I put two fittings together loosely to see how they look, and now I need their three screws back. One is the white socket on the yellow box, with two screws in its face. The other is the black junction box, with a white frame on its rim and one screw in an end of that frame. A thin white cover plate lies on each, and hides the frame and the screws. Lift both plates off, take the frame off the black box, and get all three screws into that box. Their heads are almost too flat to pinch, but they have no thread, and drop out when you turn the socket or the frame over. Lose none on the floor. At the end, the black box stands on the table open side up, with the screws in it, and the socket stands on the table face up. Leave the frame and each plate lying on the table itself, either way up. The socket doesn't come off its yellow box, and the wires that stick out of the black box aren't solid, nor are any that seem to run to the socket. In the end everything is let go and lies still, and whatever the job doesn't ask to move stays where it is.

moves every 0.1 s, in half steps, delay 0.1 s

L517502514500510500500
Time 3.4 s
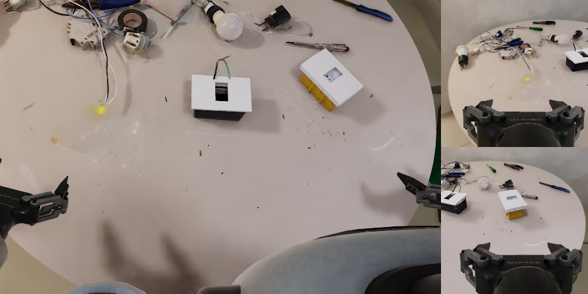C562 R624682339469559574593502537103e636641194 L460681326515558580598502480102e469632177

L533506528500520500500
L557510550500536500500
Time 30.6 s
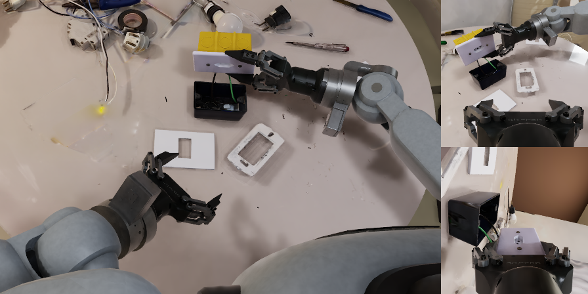C562 R534689387403511520480415451079e650657295 L526689331556554562574500433101e414617233

R483536454632454474490e507466549
R488534459625466479490
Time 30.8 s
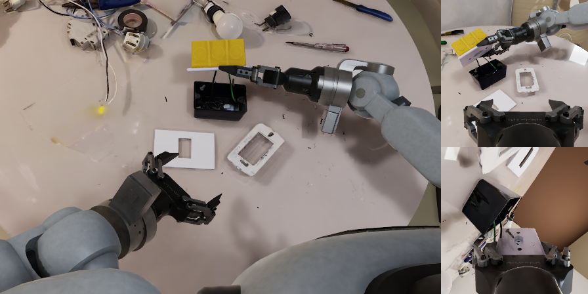C562 R532691383401512512483442420079e651656298 L526689331556554562574500433101e414617233

R496524477610480486490
R503512490557492494490
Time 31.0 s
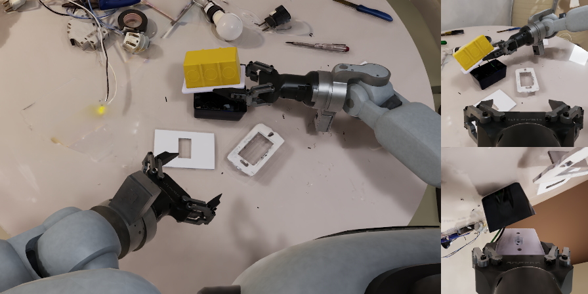C562 R531694380401513509489482402079e651654300 L526689331556554562574500433101e414617233

R504502498510500499490
R504500502
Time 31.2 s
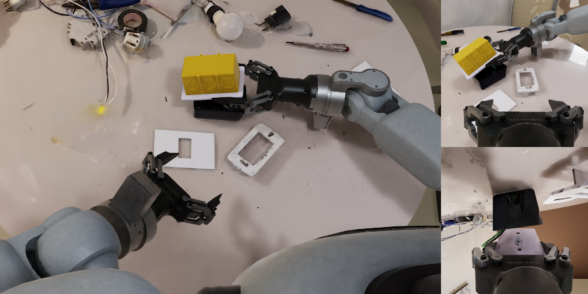C562 R531694380401513509489486402079e651654299 L526689331556554562574500433101e414617233

R504500500
hold
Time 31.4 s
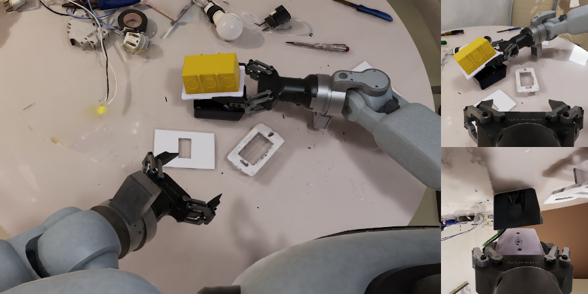C562 R531694380401513509489486402079e651654299 L526689331556554562574500433101e414617233

R504502500
hold
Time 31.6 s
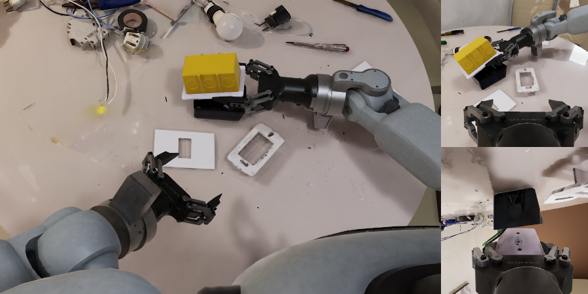C562 R531694380401513509489486402079e651654299 L526689331556554562574500433101e414617233

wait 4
R516490504478508502490
R533480508455518505490
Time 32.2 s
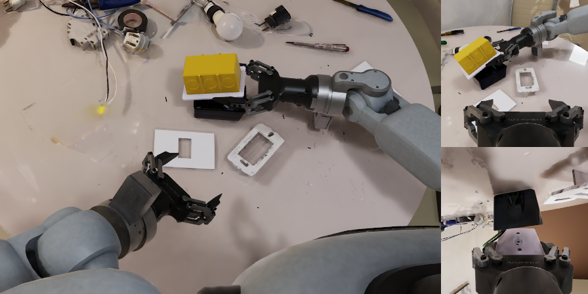C562 R532694380402514511486478403079e653654298 L526689331556554562574500433101e414617233

R557466514434528511490
R569456513416534515490
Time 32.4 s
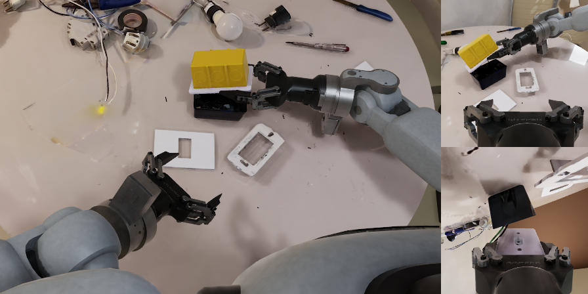C562 R538691382403513518478454414079e657653294 L526689331556554562574500433101e414617233

R573458512412536519490
R571460512411538523490
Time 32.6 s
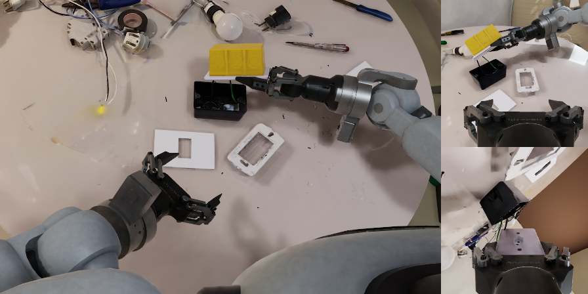C562 R548686385406515530470421447079e663652286 L526689331556554562574500433101e414617233

R571478510412538529490
R571490512416538533490
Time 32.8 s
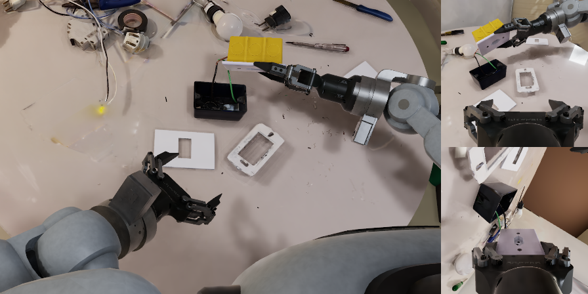C562 R554684386408515536474408472079e665652281 L526689331556554562574500433101e414617233

R573508512416538535490e533480459
R575512514417538539490e538468468
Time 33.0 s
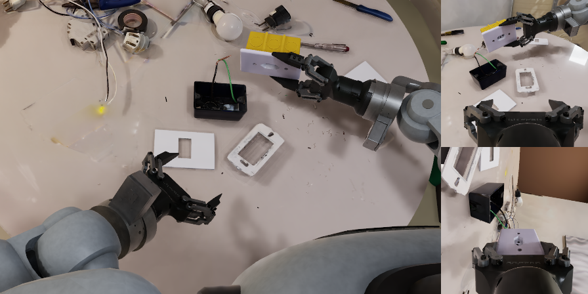C562 R563684388413516546490401513079e668650276 L526689331556554562574500433101e414617233

R577526514417540541490
R577530512417540547490
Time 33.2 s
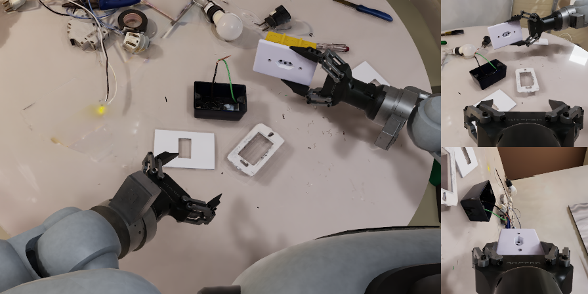C562 R569686390417517553505407537079e670648273 L526689331556554562574500433101e414617233

R575530512422540550490
R577530516426542552490
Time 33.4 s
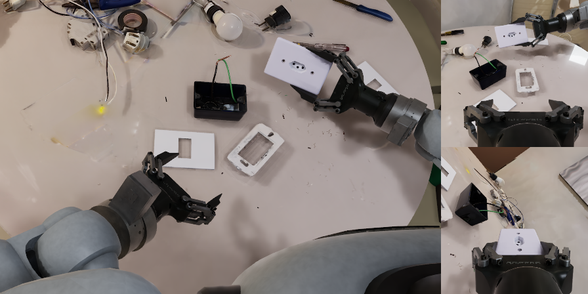C562 R577688391422518560529426560079e672647269 L526689331556554562574500433101e414617233

R577530514428542557490
R577530514429542559490
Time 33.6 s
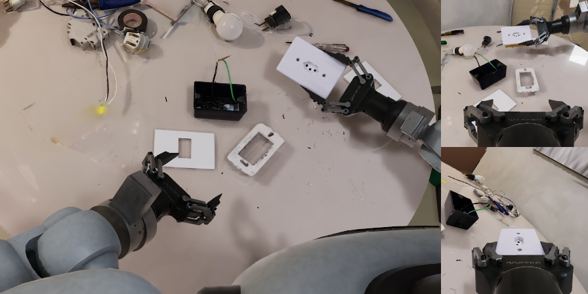C562 R584691393428519567553454571079e673646266 L526689331556554562574500433101e414617233

R569536515442536552490e486520464
R559542512453530545490e477528467
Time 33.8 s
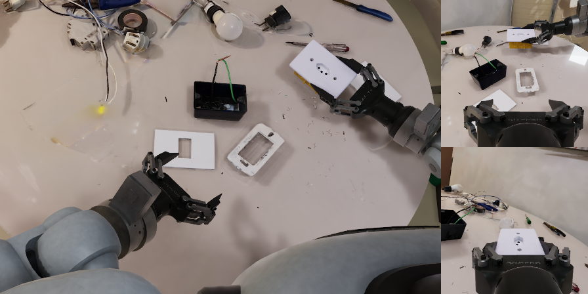C562 R591694394433521572569483570079e672647262 L526689331556554562574500433101e414617233

R533542508475520528490
R512542503493506507490
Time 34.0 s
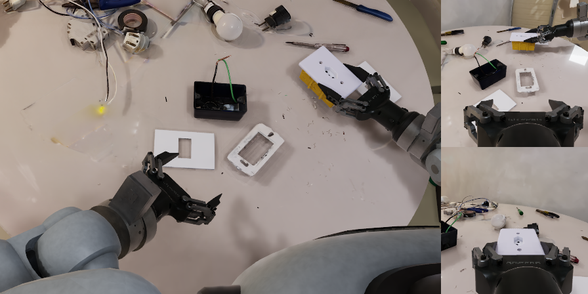C562 R595699395437521574576499565079e670650260 L526689331556554562574500433101e414617233

R502526502
R502508502
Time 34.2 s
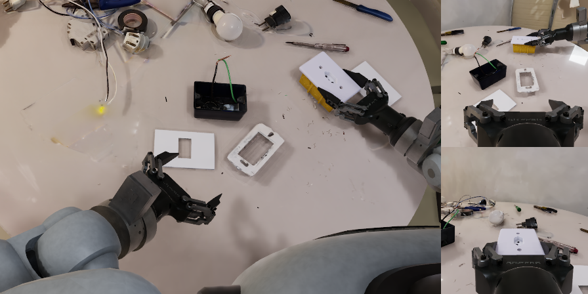C562 R596701395437521574576500565079e669651260 L526689331556554562574500433101e414617233

hold
hold
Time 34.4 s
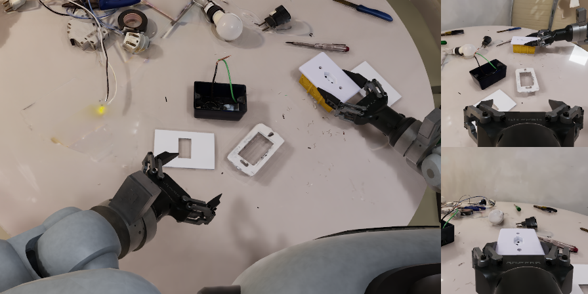C562 R596701395437521574576500565079e669651260 L526689331556554562574500433101e414617233

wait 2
R500502502500500500523
R500502502500500500523
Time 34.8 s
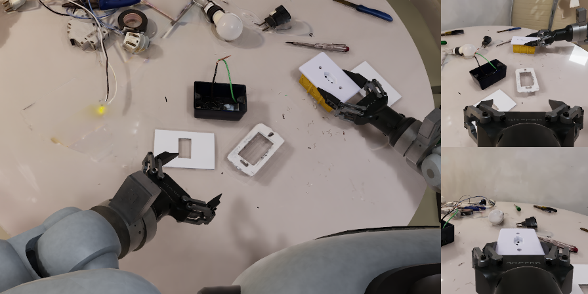C562 R596701395437521574576500565088e669651260 L526689331556554562574500433101e414617233

R502478498500500500519
R503456494500500500506
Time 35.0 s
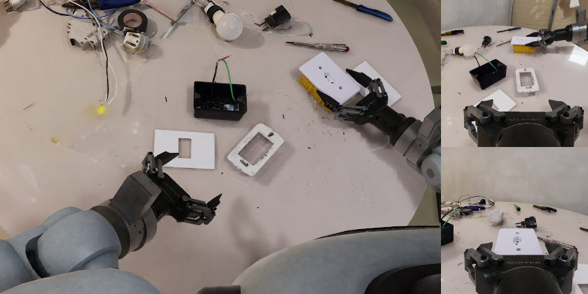C562 R596699395437521574576500565100e670650260 L526689331556554562574500433101e414617233

R530444467497500494500
R551446439493500491500
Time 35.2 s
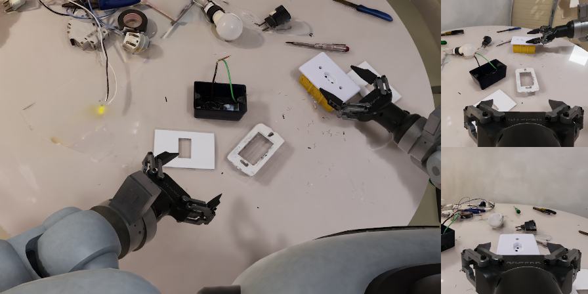C562 R600693391438524575577500564100e676642256 L526689331556554562574500433101e414617233

R560450424491498489500
R559456420489498489500
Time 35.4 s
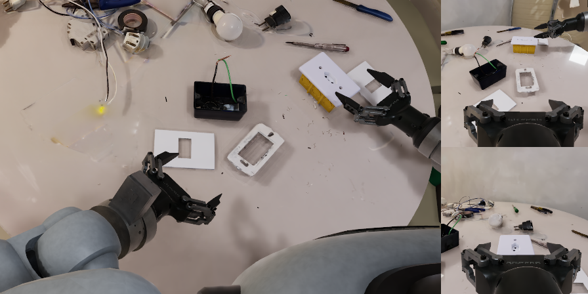C562 R605689386438527574577500564100e681633253 L526689331556554562574500433101e414617233

R547466435491498491500e544396464
R532476447493498493500e525422472
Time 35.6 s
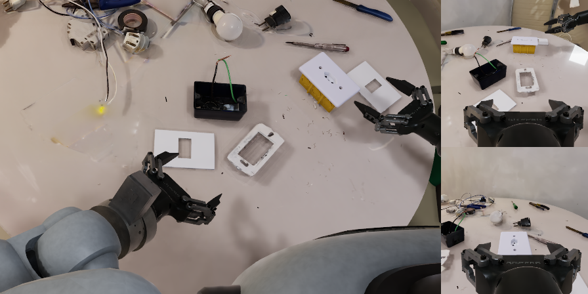C562 R611685379439532573577500564100e686623249 L526689331556554562574500433101e414617233

R515488471494498497500
R501496490
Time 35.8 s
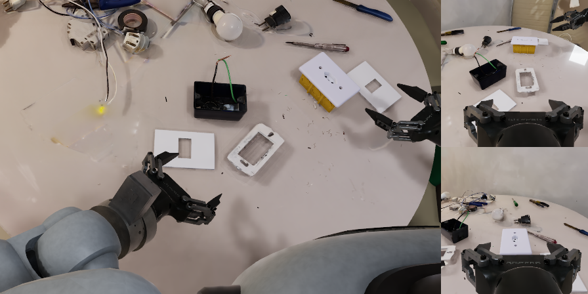C562 R613684376440534572577500564100e688617247 L526689331556554562574500433101e414617233

hold
hold
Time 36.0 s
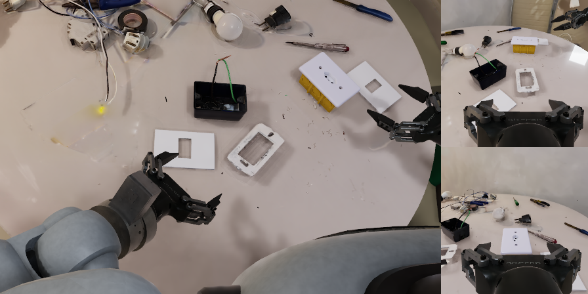C562 R612684375438535571575501566100e688617248 L526689331556554562574500433101e414617233

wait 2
R477500504498490496500
R457504509495482493500
R429504523491468487500
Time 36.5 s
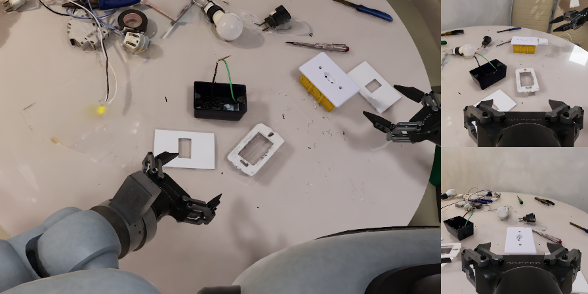C562 R606686375433540563569501572100e688619253 L526689331556554562574500433101e414617233

R408506528488458483500
R397496539490456483500
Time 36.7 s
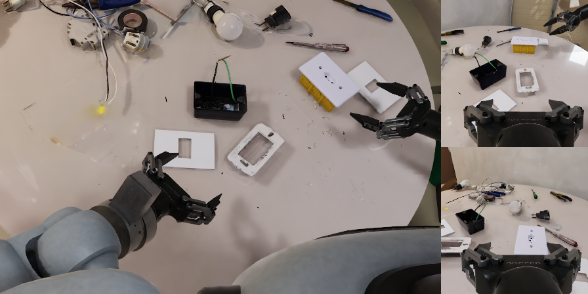C562 R596688377427549549556500583100e685626262 L526689331556554562574500433101e414617233

R393496543492454483500
R391494545494454481500
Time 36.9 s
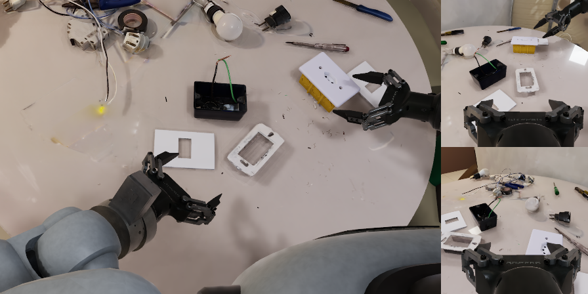C562 R588688379424554537544500590100e681632271 L526689331556554562574500433101e414617233

R391496545494456479500
R389498540496454479500
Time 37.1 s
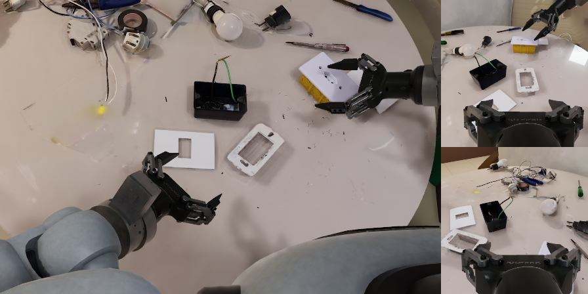C562 R577689382424561522528500596100e674638286 L526689331556554562574500433101e414617233

R389500538498454480500
R414500533498466484500
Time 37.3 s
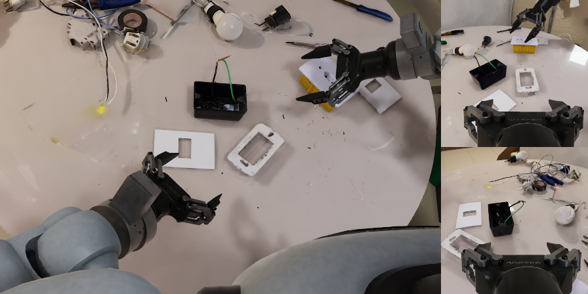C562 R564689385427568506508500600100e663640303 L526689331556554562574500433101e414617233

R435500525499474488500
R472504515501488494500
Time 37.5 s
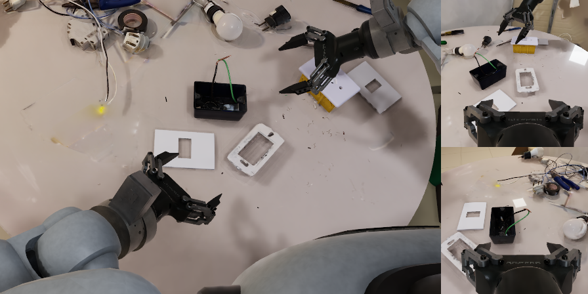C562 R559689387429571500500500600100e658639310 L526689331556554562574500433101e414617233

R489500509
R502502504
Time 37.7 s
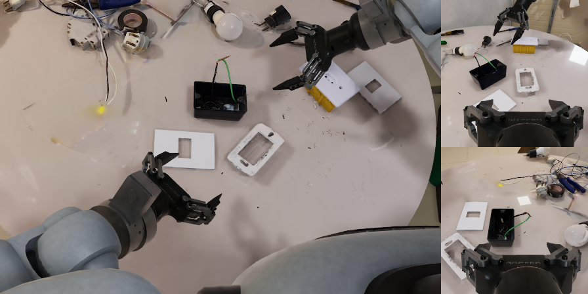C562 R558689388429571500500500600100e657639312 L526689331556554562574500433101e414617233

hold
hold
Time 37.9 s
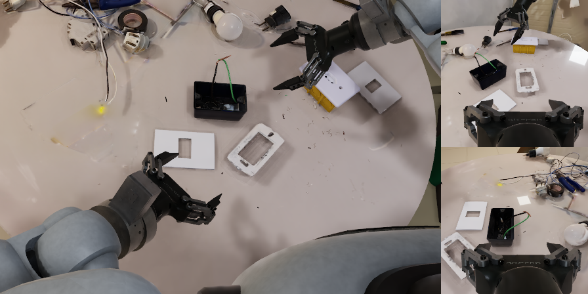C562 R558689388429571500500500600100e657639312 L526689331556554562574500433101e414617233

hold
hold
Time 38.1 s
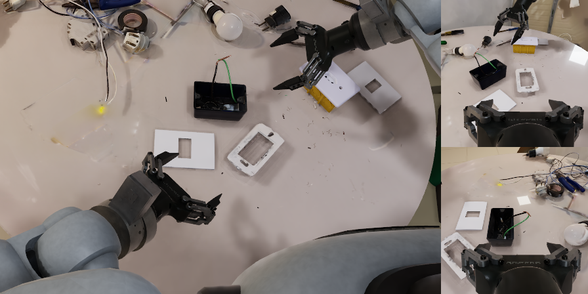C562 R558689388429571500500500600100e657639312 L526689331556554562574500433101e414617233

hold
hold
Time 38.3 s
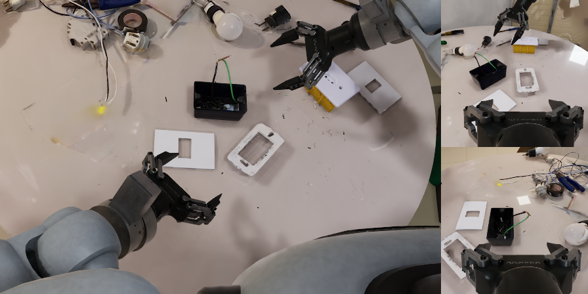C562 R558689388429571500500500600100e657639312 L526689331556554562574500433101e414617233

hold
hold
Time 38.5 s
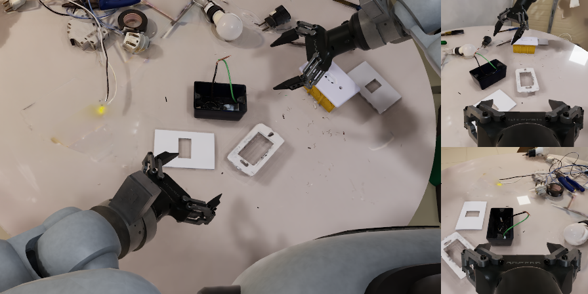C562 R558689388429571500500500600100e657639312 L526689331556554562574500433101e414617233

hold
hold
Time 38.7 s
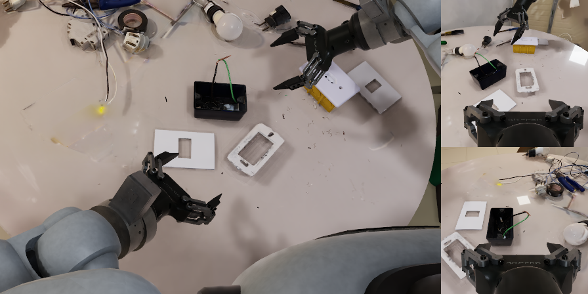C562 R558689388429571500500500600100e657639312 L526689331556554562574500433101e414617233

hold
hold
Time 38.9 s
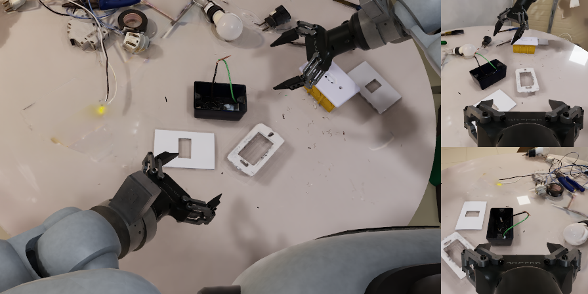C562 R558689388429571500500500600100e657639312 L526689331556554562574500433101e414617233

done
